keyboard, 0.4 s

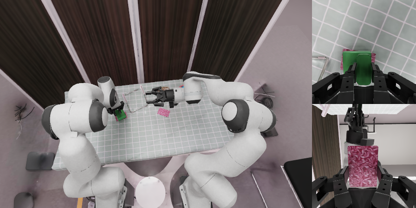R -49 932 602, -99 1 -10, 10 -1 -99, 52. L -274 1126 600, 6 99 -12, -86 -1 -51, 24. Camera 1193, 0 86 51, 100 0 0

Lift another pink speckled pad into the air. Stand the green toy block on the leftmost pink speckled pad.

R> d1 f2 x3 L> x24
